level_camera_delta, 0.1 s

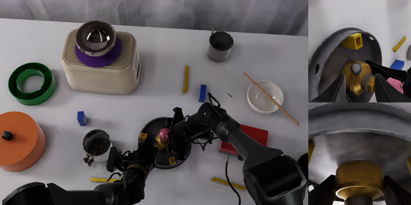R 35 953 329, -53 85 -1, 1 0 -100, 56. L -13 912 293, 23 66 71, 26 -75 61, 33. Camera 981, 0 90 44, 100 0 0

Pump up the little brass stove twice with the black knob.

R500500500500500500460 L502502499500500500499
